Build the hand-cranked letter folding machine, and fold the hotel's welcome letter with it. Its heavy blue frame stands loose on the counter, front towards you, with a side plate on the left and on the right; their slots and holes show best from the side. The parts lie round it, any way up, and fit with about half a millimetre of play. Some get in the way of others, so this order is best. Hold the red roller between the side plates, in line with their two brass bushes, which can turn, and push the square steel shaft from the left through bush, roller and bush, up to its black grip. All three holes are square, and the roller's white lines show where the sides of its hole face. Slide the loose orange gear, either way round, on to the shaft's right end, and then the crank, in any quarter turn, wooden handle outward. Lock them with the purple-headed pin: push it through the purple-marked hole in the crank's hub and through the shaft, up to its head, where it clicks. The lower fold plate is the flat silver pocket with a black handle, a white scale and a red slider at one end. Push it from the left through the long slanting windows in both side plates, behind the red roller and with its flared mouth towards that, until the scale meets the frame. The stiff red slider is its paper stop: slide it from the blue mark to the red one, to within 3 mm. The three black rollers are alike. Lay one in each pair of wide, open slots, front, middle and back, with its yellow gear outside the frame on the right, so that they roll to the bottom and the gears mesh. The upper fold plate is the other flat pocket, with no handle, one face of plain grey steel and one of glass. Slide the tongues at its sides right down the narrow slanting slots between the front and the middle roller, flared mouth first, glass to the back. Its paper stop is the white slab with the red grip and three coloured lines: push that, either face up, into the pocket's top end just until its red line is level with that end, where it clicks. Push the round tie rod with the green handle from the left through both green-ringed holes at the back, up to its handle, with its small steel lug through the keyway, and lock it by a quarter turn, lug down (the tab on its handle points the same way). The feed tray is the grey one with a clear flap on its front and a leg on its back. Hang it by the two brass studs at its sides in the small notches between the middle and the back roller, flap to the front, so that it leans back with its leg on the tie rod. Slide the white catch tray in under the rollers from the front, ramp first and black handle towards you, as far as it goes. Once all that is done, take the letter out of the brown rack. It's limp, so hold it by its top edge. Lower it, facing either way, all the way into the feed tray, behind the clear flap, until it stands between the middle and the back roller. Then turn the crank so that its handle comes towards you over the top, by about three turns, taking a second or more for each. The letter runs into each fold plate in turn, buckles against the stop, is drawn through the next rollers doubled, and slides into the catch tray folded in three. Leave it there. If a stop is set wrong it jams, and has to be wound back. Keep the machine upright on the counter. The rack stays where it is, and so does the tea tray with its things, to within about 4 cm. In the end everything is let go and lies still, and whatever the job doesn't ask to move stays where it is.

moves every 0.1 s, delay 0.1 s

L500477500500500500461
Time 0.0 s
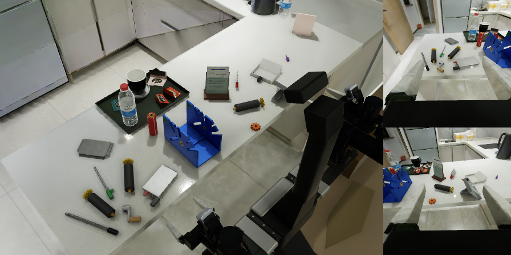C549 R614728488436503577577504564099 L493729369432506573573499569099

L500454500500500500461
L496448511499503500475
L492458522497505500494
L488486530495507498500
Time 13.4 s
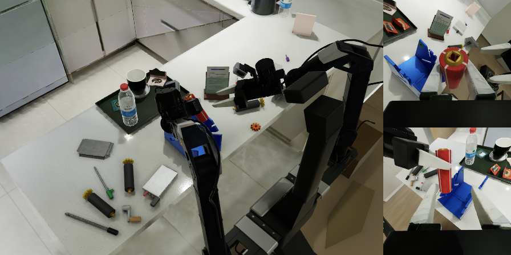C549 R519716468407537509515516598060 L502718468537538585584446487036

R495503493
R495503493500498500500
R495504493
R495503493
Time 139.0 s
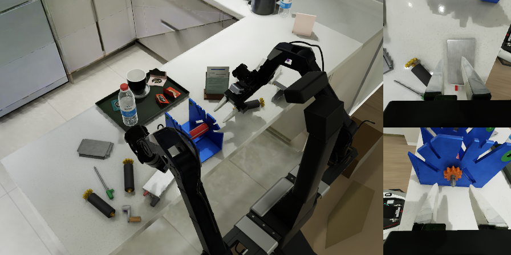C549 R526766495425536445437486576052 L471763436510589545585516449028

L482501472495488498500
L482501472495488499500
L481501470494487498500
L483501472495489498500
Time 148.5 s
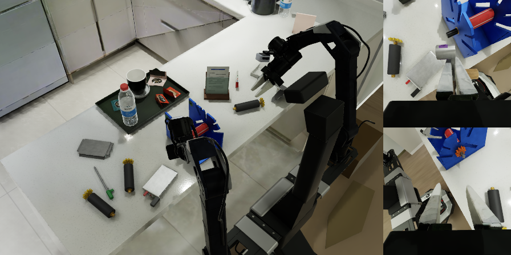C549 R559739501428556460475533591042 L494746441491574566597492523006

L523502521508497500495
L530502526509499500495
L521504517505500500495
L520503517505499500495
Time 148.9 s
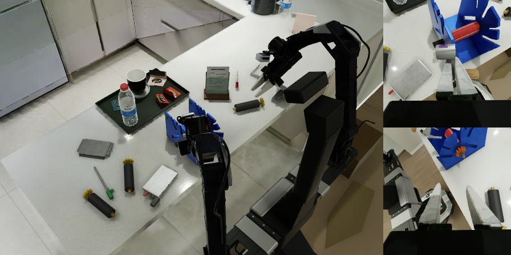C549 R559739501428556460475533591042 L502747449488567573596489526006

L523502521507497500495
L531502526509499500495
L521503518506500500495
L520502518506500500495
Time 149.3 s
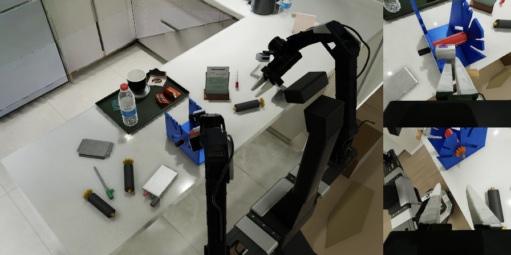C549 R559739501428556460475533591042 L510748456485561578595486529006

L522501522508497501495
L530501527509498500495
L523502518505500500495
L521501519506499500495
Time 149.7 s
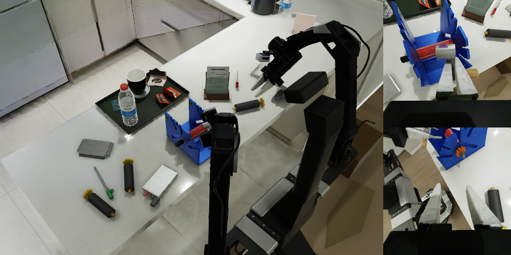C549 R559739501428556460475533591042 L518749464482554582594484530006

L523498524509497500495
L530500528510498500495
L522502518506500500495
L521501518506499500495
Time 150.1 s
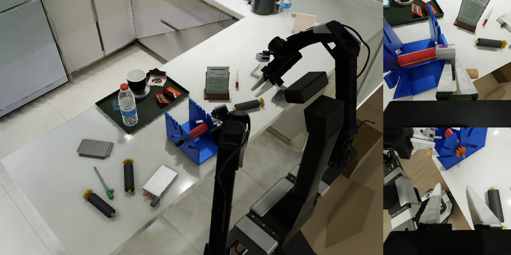C549 R559739501428556460475533591042 L528750473480545587593481531006

L523499523508497500495
L530499528510498499495
L522502519506499499495
L520501519506499500495
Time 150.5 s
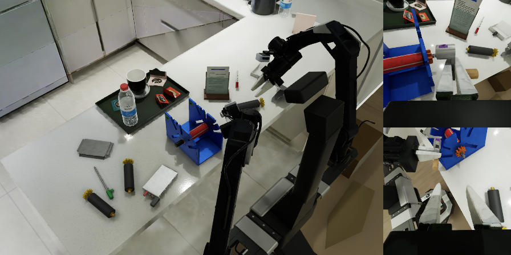C549 R559739501428556460475533591042 L537751480477537590592478533006

L523498523509497500495
L528498526510498500495
L523502518506500500495
L517500516505499500495
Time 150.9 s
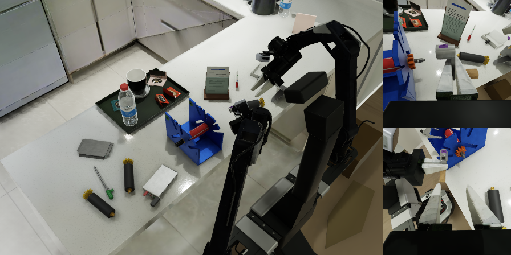C549 R559739501428556460475533591042 L545752488474528592591475533006

L514497515506498500495
L514497515506499500495
L513499512504499500495
L510500509503499500495
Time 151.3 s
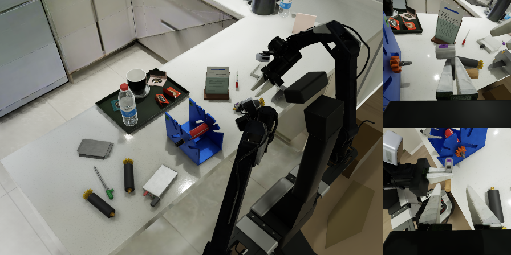C549 R559739501428556460475533591042 L550752493471522593590472534006

L508498508
L507498507503500500495
L506497506
L506498506502499500495
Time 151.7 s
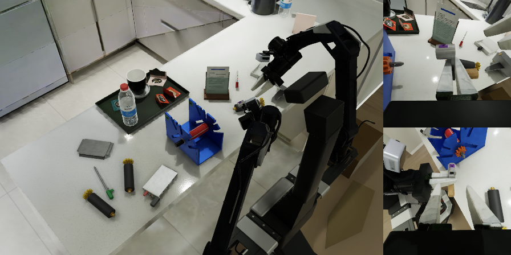C549 R559739501428556460475533591042 L552752495471520594589471534006

L506499506502499501495
L505498504
L502499502
L501498501
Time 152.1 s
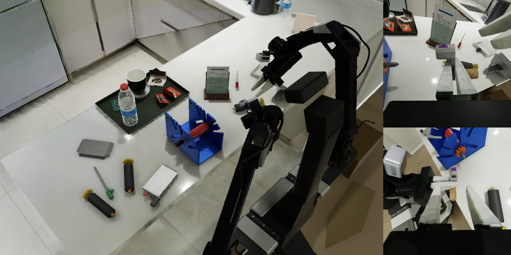C549 R559739501428556460475533591042 L554752497470518594589471534006

L500497501
L500497501
L500498501
hold
hold
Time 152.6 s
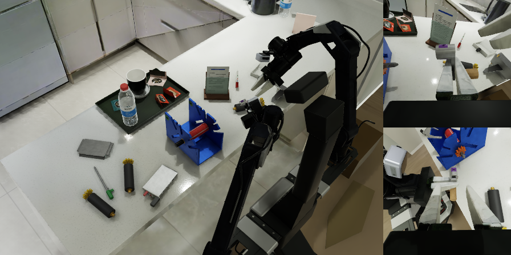C549 R559739501428556460475533591042 L554752497470518594589471534006

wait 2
R492507496500501499500
R485513492
R483515489
R486513491
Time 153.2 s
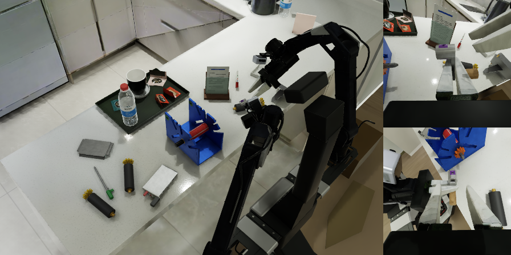C549 R555743499428557460477534591042 L554752497470517594589471534006

R489511493501499499500
R494506495
R495504496
R494505497
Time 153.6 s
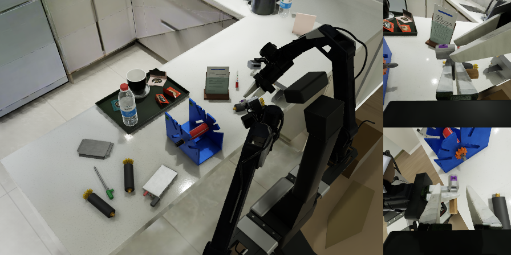C549 R552745497429558460476533591042 L554752497470517594589471534006

R494506496
R495506495
R495505496
R494505496
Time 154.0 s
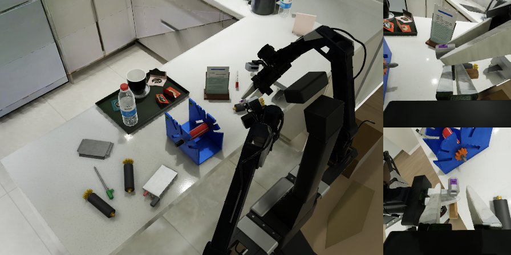C549 R549747496429558460476533591042 L554752497470517594589471534006

R496504497
R498502498
hold
hold
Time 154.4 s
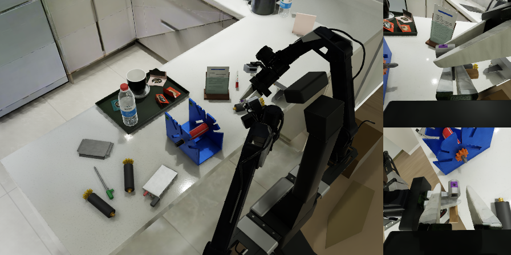C549 R549748496429558460476534591042 L554752497470517594589471534006

hold
R500501500500500500466
R500501500500500500466
R500501500500500500481
R500500499499500500489
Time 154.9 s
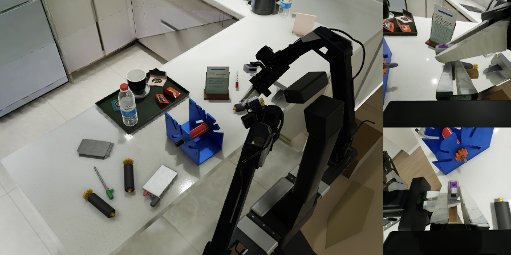C549 R548748496429558460476533591019 L554752497470517594589471534006

R500500499499500500489
R500500500500500500489
R500500500
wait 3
L500500500500500500518
L500500500500500500518
L500500500500500500512
hold
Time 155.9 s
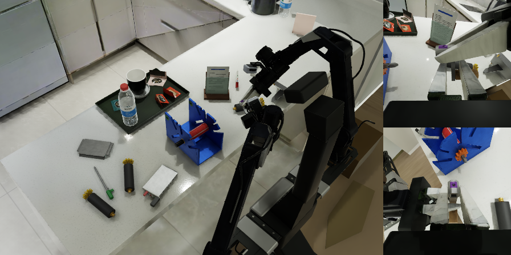C549 R548748496429558460476534591019 L554752497470517594589471534022

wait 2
L503498490
L506496482
L509496479
L507497486
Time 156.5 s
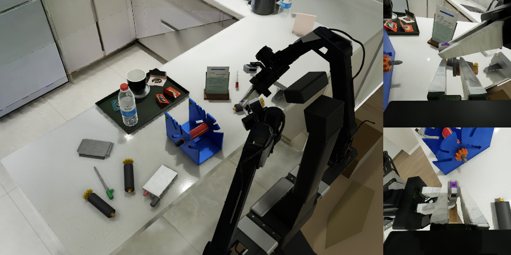C549 R548748496429558460476534591019 L555751493469517593589471535022

L504499489
L503499489
L504498489
L505498490
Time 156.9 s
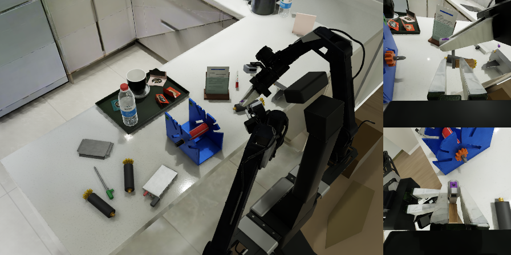C549 R548748496429558460476534591019 L556750489469517594589472535022

L504499491
L504499491
L504499491
L504498493
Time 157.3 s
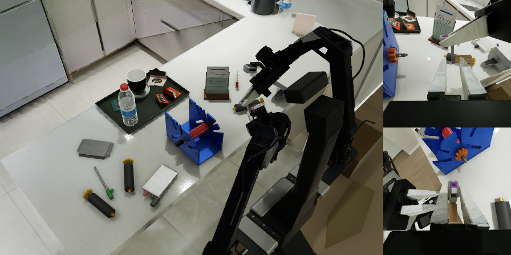C549 R548748496429558460476534591019 L557749486469517594589472535022

L502499496
L501500498
hold
hold
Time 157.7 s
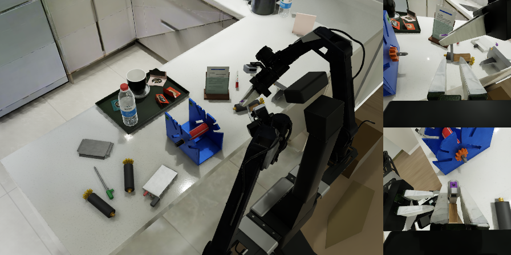C549 R548748496429558460476534591019 L558749485469517594590472534022

hold
hold
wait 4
R491510500497496502490 L486498495498505503516
R483520501494493505490 L473496490495511507516
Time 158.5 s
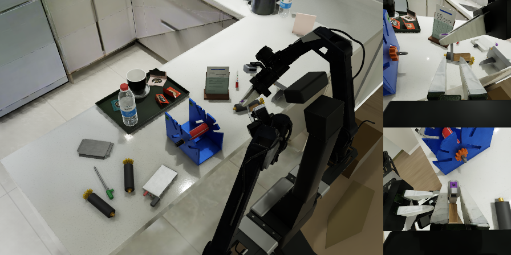C549 R548748496429557459475534591019 L558749484471518594590472533026

R484522502493494503490 L469496492495508506508
R484522502493494503490 L465496492495506506500
R480520502493492506490 L467498489494511508500
R483517502495494504490 L471500490495508507500
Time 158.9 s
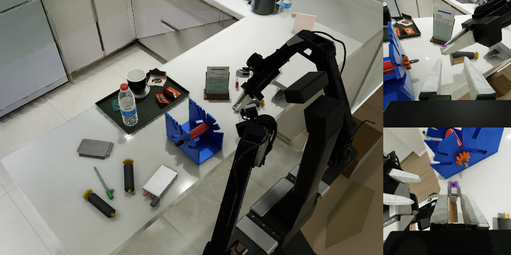C549 R541756496429548448464539585019 L549747481484522596596482520037

R484522502494494502490 L466497491495507507500
R481522501493491505490 L467497489494511508500
R483517503495494505490 L470497491496507506500
R483522502493494502490 L467497491495507506500
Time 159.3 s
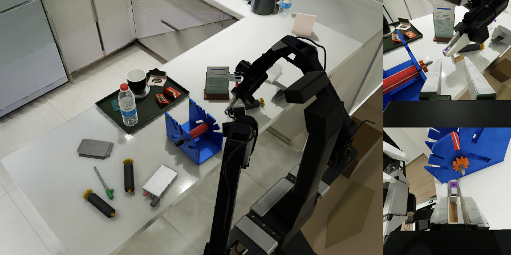C549 R534765497433538436452543577019 L535745477494526596600494507037

R481521501492492505490 L468499489493512508500
R482516503494494504490 L469499490495507506500
R492513502497498500490 L466496491496506506500
R498503501 L469498489494511508500
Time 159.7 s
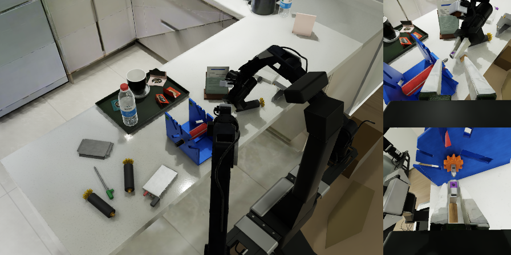C549 R529771497437531429444546569019 L527745473505533594600503494037

R498495501 L469499491495507506500
R499496501 L467496491496507506500
R499498501 L468497489494511508500
R499498501 L469496492495507506500
